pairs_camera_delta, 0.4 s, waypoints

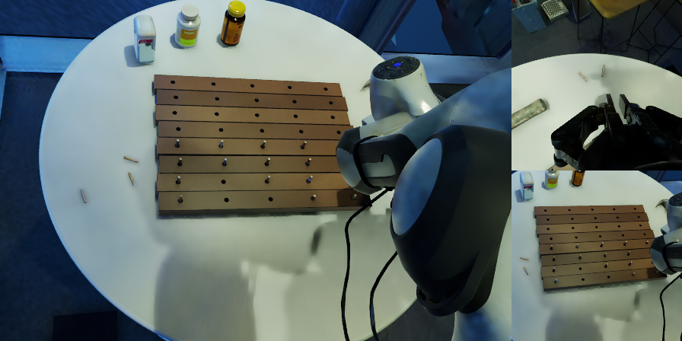R 302 70 937, 28 66 70, -40 74 -54, 18. Camera 850, 21 -48 -85

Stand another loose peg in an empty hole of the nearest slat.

position x=+41 y=+38 z=+50 rotation rx=-7.0 ry=+13.4 rz=-0.5
